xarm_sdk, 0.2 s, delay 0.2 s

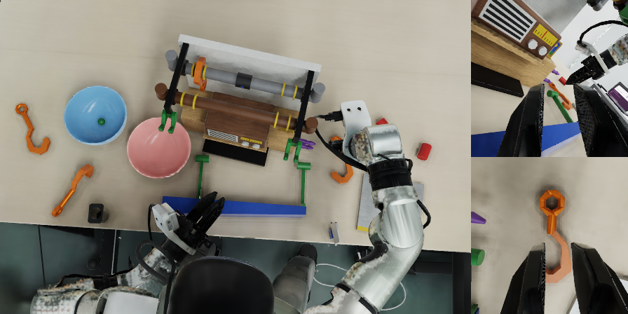R 355 -198 55, 21 5 -98, 26 -97 1, 20. L 209 50 112, 85 -51 8, -43 -62 66, 24. Camera 77 -5 940, 26 3 -97, 13 -99 0
right.set_servo_cartesian([354.8, -197.8, 55.0, 179.6, -12.7, 15.1])
right.set_gripper_position(208)
left.set_servo_cartesian([209.3, 50.0, 112.2, 83.5, -48.3, 63.8])
left.set_gripper_position(246)

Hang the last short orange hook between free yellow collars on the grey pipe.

right.set_servo_cartesian([354.8, -197.5, 55.0, 179.7, -12.7, 15.0])
right.set_gripper_position(196)
left.set_servo_cartesian([207.4, 48.0, 116.7, 81.9, -47.3, 64.6])
left.set_gripper_position(244)
